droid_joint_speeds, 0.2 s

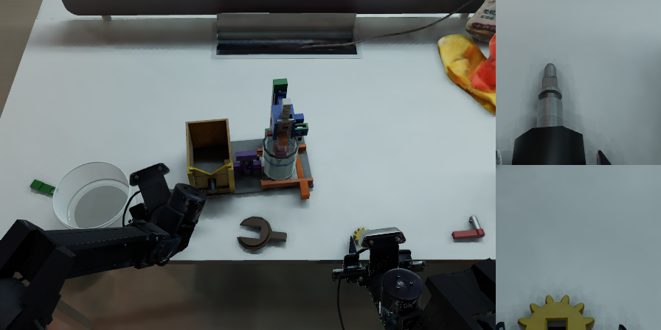R joints 18 104 8 75 10 4, 333 -218 11, 91 14 -39, 15 -99 0, 55. L joints -30 106 49 6 -42 -45, 400 209 22, 71 35 -61, 48 -87 6, 46. Camera -4 -5 852, 51 4 -86, 6 -100 0

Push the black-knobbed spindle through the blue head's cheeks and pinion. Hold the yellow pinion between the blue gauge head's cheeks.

[-0.05, 0.14, 0.06, 0.12, -0.06, -0.03, 0.37, 0.00, -0.01, -0.01, 0.00, 0.00, 0.00, 0.48]
